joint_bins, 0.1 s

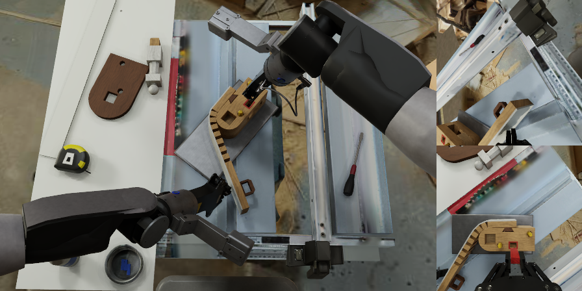R joints 106 17 -117 -64 96 57 18, 560 -31 139, 20 23 -95, 78 -63 1, 14. L joints -90 49 123 -121 -16 25 -11, 373 17 41, 38 -54 -75, -72 34 -61, 0. Camera 172 32 909, 33 0 -95, 1 -100 0

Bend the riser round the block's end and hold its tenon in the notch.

128 128 128 128 128 128 128 0 132 117 125 131 128 139 135 0
